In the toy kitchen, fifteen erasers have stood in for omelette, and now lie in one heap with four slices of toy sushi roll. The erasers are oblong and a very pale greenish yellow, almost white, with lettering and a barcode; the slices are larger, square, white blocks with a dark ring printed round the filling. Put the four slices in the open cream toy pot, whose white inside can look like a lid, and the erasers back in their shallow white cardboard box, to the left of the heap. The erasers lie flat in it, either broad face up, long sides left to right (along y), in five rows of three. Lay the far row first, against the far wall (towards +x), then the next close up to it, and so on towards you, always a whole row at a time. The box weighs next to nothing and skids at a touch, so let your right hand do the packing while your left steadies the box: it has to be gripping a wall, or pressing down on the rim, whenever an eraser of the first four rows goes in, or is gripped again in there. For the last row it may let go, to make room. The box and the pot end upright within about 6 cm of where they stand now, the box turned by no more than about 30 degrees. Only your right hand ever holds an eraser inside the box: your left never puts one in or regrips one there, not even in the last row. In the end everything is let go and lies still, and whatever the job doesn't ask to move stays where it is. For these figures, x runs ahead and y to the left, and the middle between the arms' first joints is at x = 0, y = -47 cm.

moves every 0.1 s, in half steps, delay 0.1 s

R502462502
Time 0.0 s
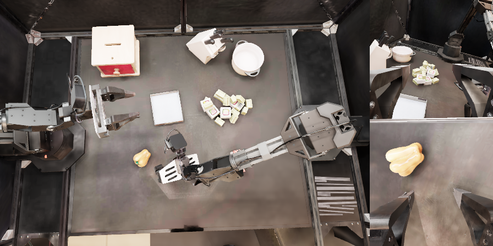C577 R481720265441579517577549540058 L468664304597506524475521595058

R506424502
R508382504498492498500
R502344506496484498500
R517348519494478498500
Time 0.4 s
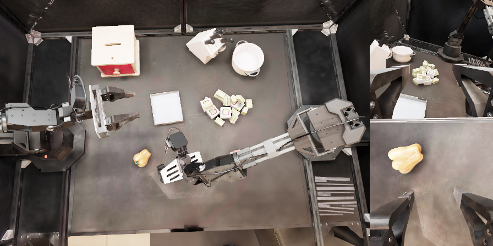C577 R484712265446582517578542546058 L468664304597506524475521595058

R539366534494476496500
R554410540496476496500
R564452545498480494500
R562476539500482496500
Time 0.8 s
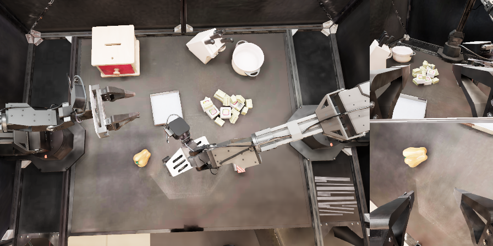C577 R490696270449586508573538557058 L468664304597506524475521595058

R560480539500480498500
R562480541502478498500
R558482541502482498500
R558482541504482500500
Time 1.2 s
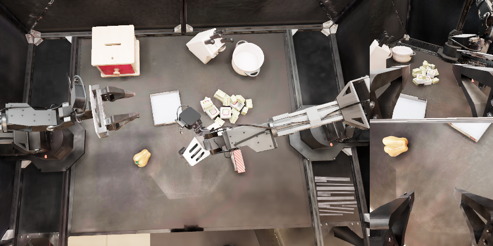C577 R504696278455589503565531569058 L468664304597506524475521595058

R562486541504480500500
R558484541504482500500
R558486543506482500500
R562488543506480500500
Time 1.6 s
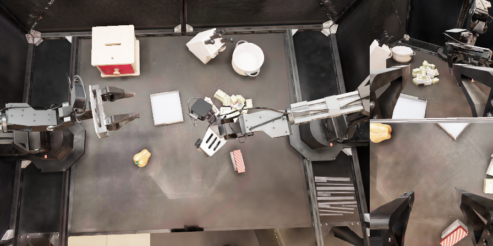C577 R516696285458591500556526579058 L468664304597506524475521595058

R558488541506480500500
R560490543508482502500
R564492543508480502500
R560492541508482502500
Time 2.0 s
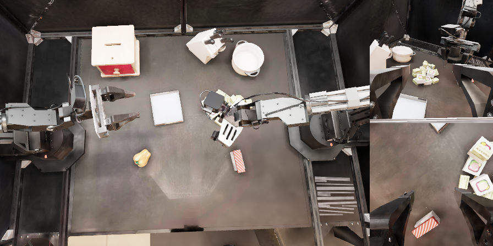C577 R527696292460592499543520588058 L468664304597506524475521595058

R560494541508482502500
R562496543508482502500
R558496541508482504500
R560498541508482504500
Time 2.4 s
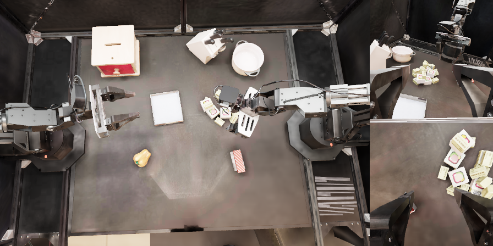C577 R539696300460592499530514594058 L468664304597506524475521595058

R562500541510482506500
R558500541510484506500
R558506541508484506500
R558510541508484506500
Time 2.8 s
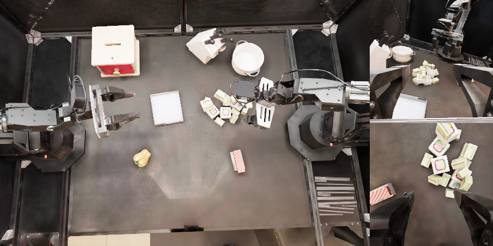C577 R550696307458591499515508599058 L468664304597506524475521595058

R556512539506486508500
R535508524502494506500
R525510517502496506500
R523512515502494506500
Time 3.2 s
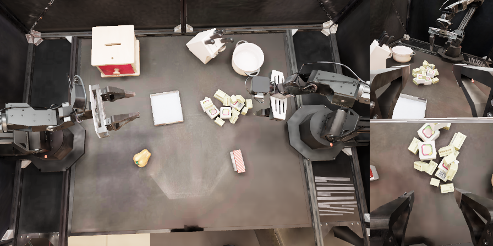C577 R559698313455589499504503600058 L468664304597506524475521595058

R523512519502496504500
R519510517500498504500
R516508511500498504500
R512506511500500504500
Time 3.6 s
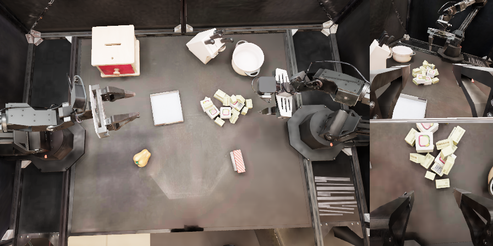C577 R564700315453588499498500600058 L468664304597506524475521595058

R510506508498500504500
R510508508498500504500
R512508509498500502500
R508506508
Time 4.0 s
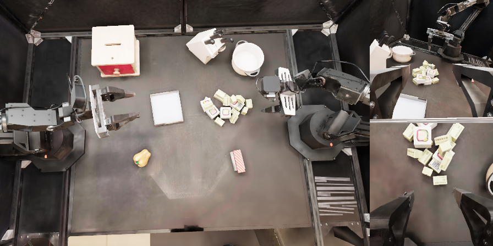C577 R566701317452588498495499600058 L468664304597506524475521595058

R504502504
hold
hold
hold
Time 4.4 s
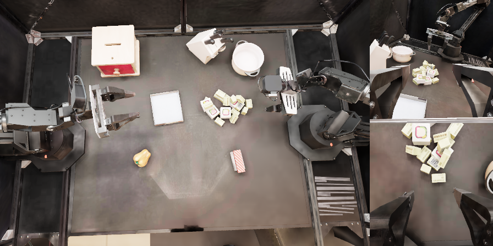C577 R567701317452588498494499600058 L468664304597506524475521595058

hold
hold
hold
hold
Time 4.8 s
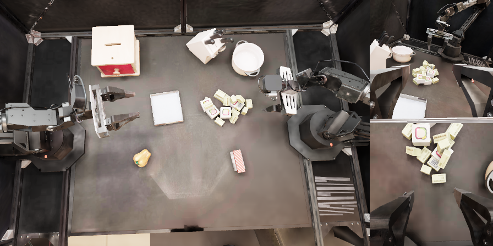C577 R567701317451587498495500600058 L468664304597506524475521595058

hold
hold
hold
R472512495502500496480 L502528498502502508472
R444522490502502490480 L502558496505506514472
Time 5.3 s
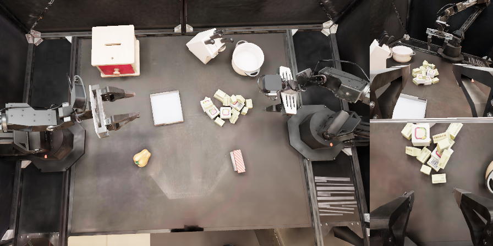C577 R567702317452588498497501600054 L468664304597507524475520595053

R441518485504496490489 L502558496505506514483
R430504489506496490500 L502560500505504516500
R424498491504498490500 L504568496505506518500
R415496486505498488500 L504576498505506518500
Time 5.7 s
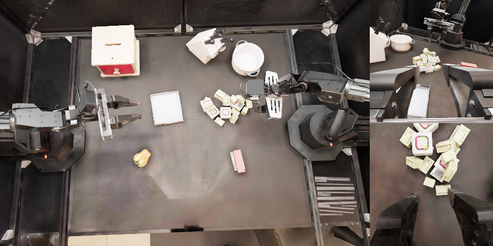C577 R557706315459591499499501600040 L468675303597516520477515596031

R413500486507496488500 L504576498507506518500
R411502486507496488500 L504576498507506518500
R413504486507498488500 L502576496507506518500
R442498491504498494500 L512574499507506520500
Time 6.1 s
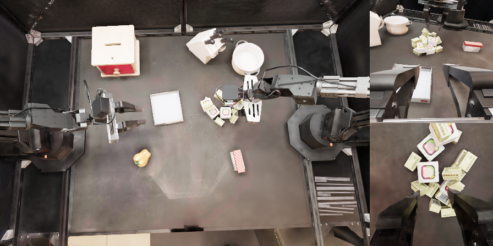C577 R543709313468595500500500600040 L469690302595528517480509598031

R468492495 L520574499507506520500
R484486501 L524564501507506516500
R490486502 L522534501506504508500
R490486500 L524522501
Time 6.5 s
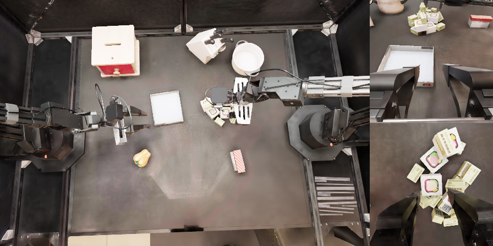C577 R539710312471596501500499600040 L471704302591540515483503598031

R490486500 L528518499502502500500
R492486500 L530516499502504500500
R494490500 L526510499
R496492500 L524506501
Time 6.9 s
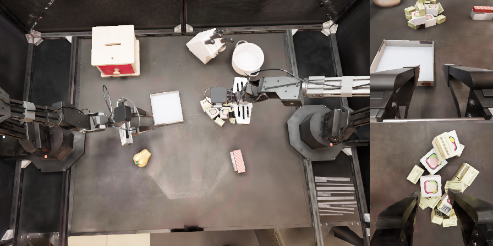C577 R538709312471596501499498600040 L474709302589543514484502599031

R498494500 L520504501504502498500
L518502499
L518502497
L518502499
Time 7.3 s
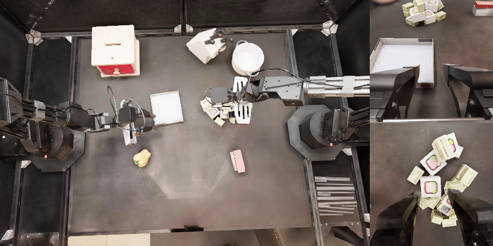C577 R538708312470595502499498600040 L477712302589544514484502599031

L518498501
L512492501
L510490498
L508488498
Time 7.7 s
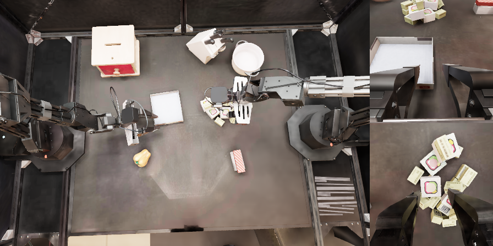C577 R538708312470595502499498600040 L478714302589544513484502599031

L508488498
L508488498
L508488498
L506488500
L504490500
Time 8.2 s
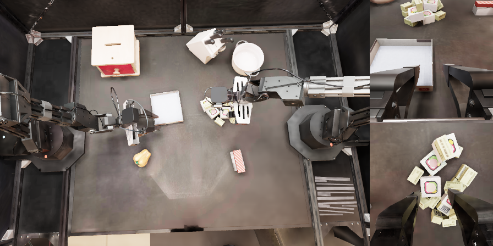C577 R538708312470595502499498600040 L479713302589543513485501599031

L502494500
L502496500
L502496502
hold
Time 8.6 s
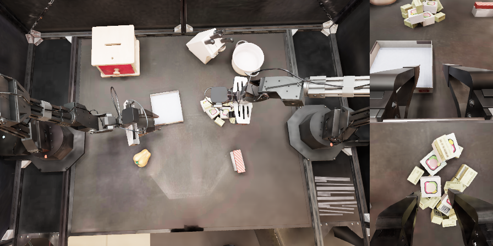C577 R538708312470595502499498600040 L479713302590542513485501599031

hold
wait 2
R492508496498498494500 L502516500
R490518496497498488500 L508526500
R488522493497498488500 L506532498
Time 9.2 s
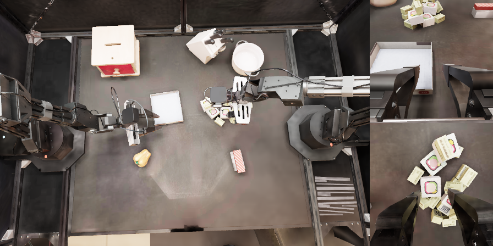C577 R537708312471596501499499600040 L480713302590541513485501599031

R492524496496498490500 L504528498
R496524498498498492500 L502524498
R498522498498500492500 L500524498
R498518498498500494500 L498518500
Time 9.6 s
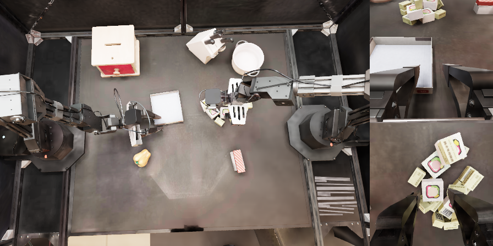C577 R537712311476597500498500600040 L481717302590541514485501599031

R498514498 L498518500
R498512498 L498520500
R498512498498500496500 L496522498
R498510498 L494520500
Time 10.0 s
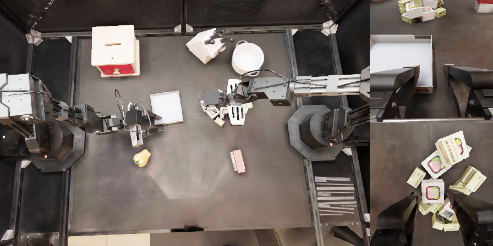C577 R537713311478598499498500600040 L481718302591540514485501599031

R498506498 L492520498500500506500
R498504500 L492520498500500508500
R498506500 L490520500498500508500
R498504500 L490518498498500508500
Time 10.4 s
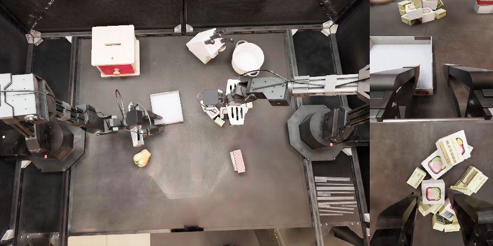C577 R536714311479598499498501600040 L482719302591539514485500599031

L488518499498498508500
L490518500498498506500
L490516498498500506500
L488516497498500506500
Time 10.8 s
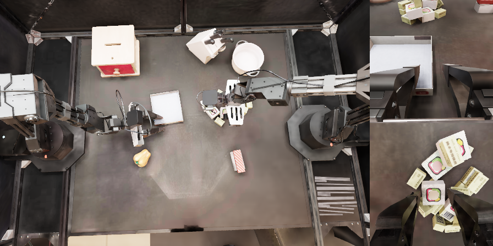C577 R536714311480598499498501600040 L482719302591539514485500599031

L488518497498500508500
L490516500498500506500
L488516497498500506500
L488516497498500506500
L488518499498498508500
L490508500498498508500
R498498500 L492500498498500506500
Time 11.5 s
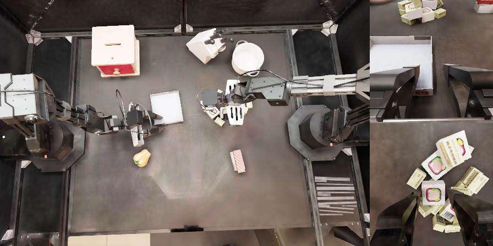C577 R536714311480598498498501600040 L482719302591540514485500599031

L494494500
R500498498 L496494500
R500504498 L496496500
R500512498500498498500 L498498502
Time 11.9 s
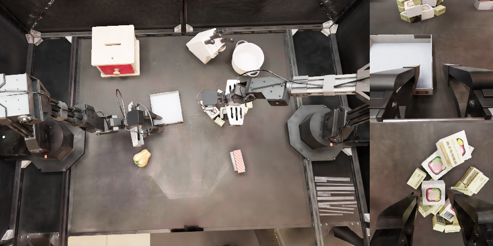C577 R536714311480598498498501600040 L482719302589543513486500599031

R500516498500498496500 L498496500
R500518500498500494500 L498496502
R500512500 L498496500
R500504500
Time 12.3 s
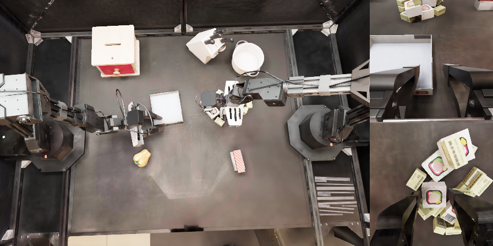C577 R536717311482598498498502600040 L482718302590543513485500599031

hold
hold
hold
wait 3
R502500500500500500486 L500502500500500500470
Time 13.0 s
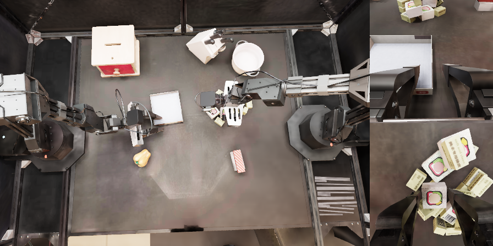C577 R536717311483598498498502600040 L481718302590542513485500599031

R502500500500500500486 L500502500500500500470
R500502500500500500490 L500500500500500500483
R502502500500500500491
R500500500500500502491
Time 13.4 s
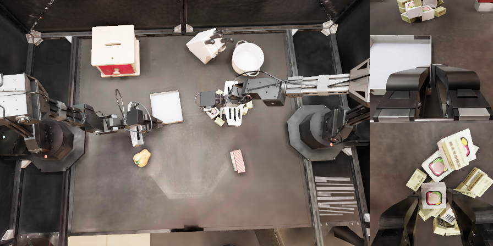C577 R536717311483598498498502600036 L481718302590542513485501599001

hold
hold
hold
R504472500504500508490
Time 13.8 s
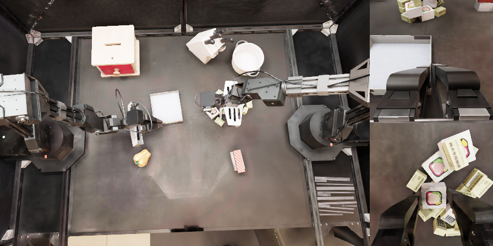C577 R536717311482598498498502600036 L481718302590542513485501599001

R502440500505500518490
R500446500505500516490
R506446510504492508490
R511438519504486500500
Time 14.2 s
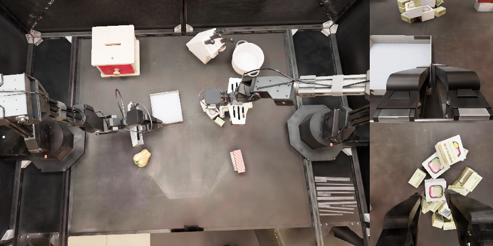C577 R536710311475597500497500600028 L481718302590542513485501599001

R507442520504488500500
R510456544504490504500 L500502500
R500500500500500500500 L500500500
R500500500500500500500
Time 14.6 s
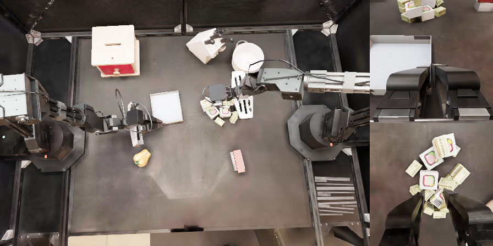C577 R539703315476597499489498599025 L481718302590542513485501599001

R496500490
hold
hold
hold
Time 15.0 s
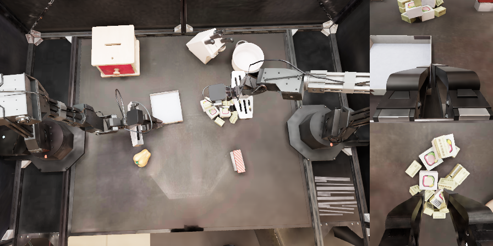C577 R538703314476597499488498599025 L481718302590542513485501599001

R498508498500504496517
R494514494500508492517
R492516492500510490509
R488514491500508492500
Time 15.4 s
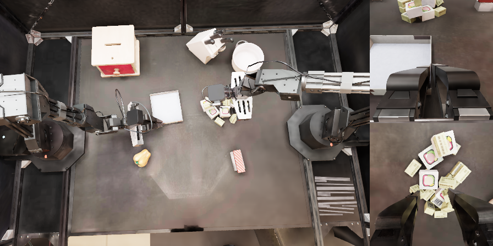C577 R539705314479598500491498600041 L481718302590542514485501599001

R486512493500506494500
R488512493500506492500
R488512493500506492500
R490506496500504496500
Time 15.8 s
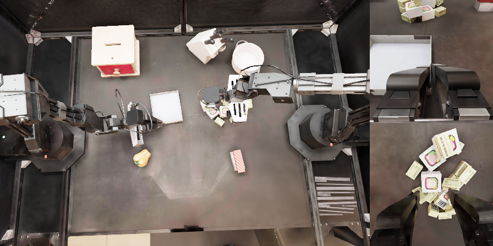C577 R538707313484599501496499600041 L481718302590542514485501599001

R492502498
R494500498
R492498500
R492498500
R492498500
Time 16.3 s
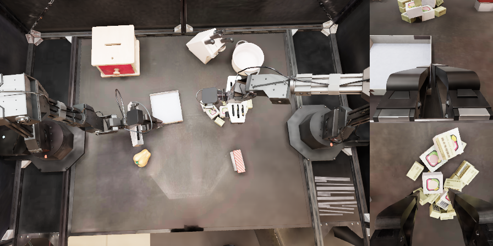C577 R538708312485599501497499600041 L481718302590542514485501599001

R496498498
hold
hold
hold
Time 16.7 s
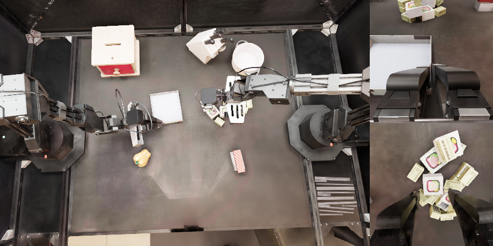C577 R537708312485599501497499600041 L481718302590542514485501599001

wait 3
R496512500500500496500
R494520500498502494500
R494520500
R496516500498500496500
R498516500
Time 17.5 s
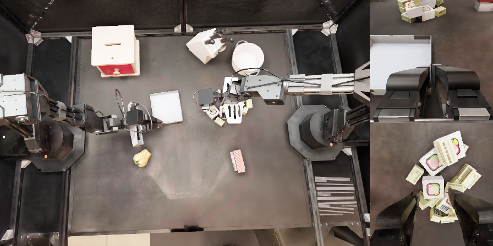C577 R536711312488599501497499600041 L481718302590542514485501599001

R500516500498500496500
R500514500
R498512500500500496500
R498510500
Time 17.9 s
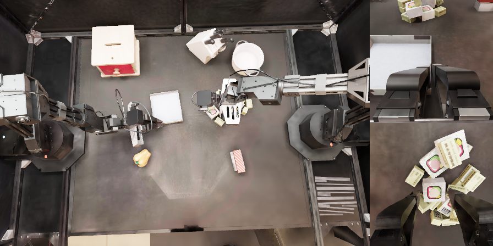C577 R536713312490600500497500600041 L481718302590542514485501599001

R500506500
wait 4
R500498500
R500504500498500498500
R500510498
R500514500498500496500
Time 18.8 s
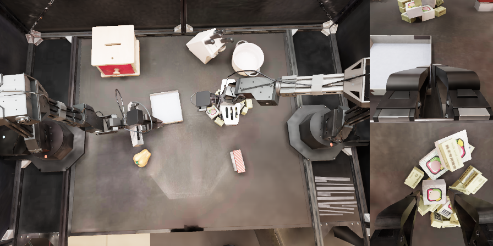C577 R536715312492600500497500600041 L481718302590542514485501599001

R500514500498500496500
R500508502
hold
hold
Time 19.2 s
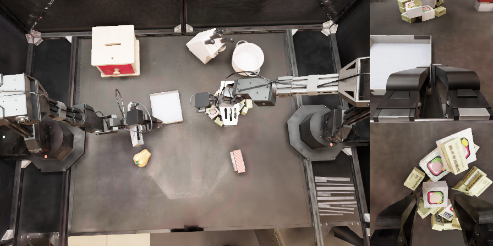C577 R536717312494600499498501600041 L481718302590542514485501599001

hold
hold
hold
hold
hold
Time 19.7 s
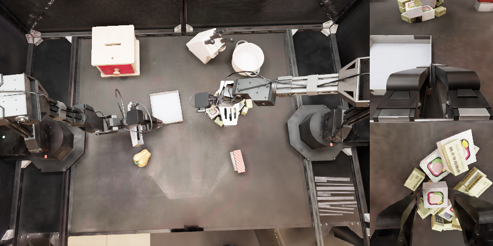C577 R536717312494600499497501600041 L481718302590542514485501599001

R500500500500500498484
R500500500500500498484
R500500500500500500490
R500500500500500500491
